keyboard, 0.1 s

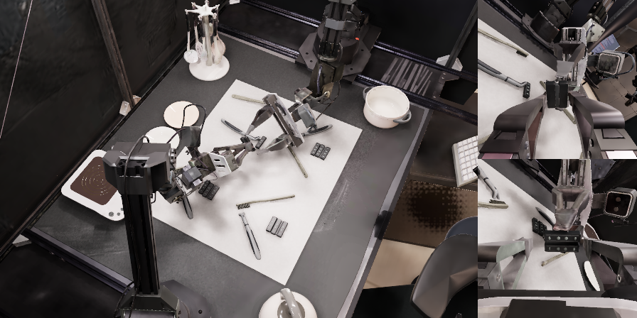R 40 903 662, -76 15 -63, -53 -71 47, 55. L 16 903 651, 76 12 63, 52 -70 -49, 26. Camera 989, 0 83 56, 100 0 0

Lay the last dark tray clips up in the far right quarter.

L> x26
